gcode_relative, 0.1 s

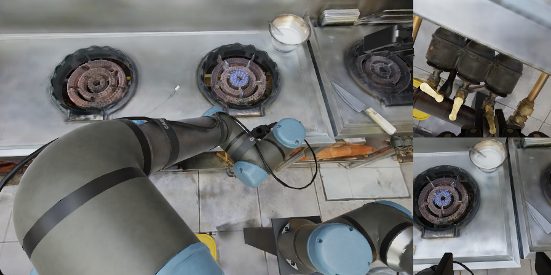R 376 -377 430, 49 -2 -87, -3 -100 0, 88. L 261 -222 -23, 0 0 -100, 41 -91 0, 16. Camera 70 -1 766, 37 -4 -93, -5 -100 2

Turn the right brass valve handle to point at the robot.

T2 G91 G1 X0.0 Y0.5 Z0.0 A0.1 B0.0 C-4.2 S15.8
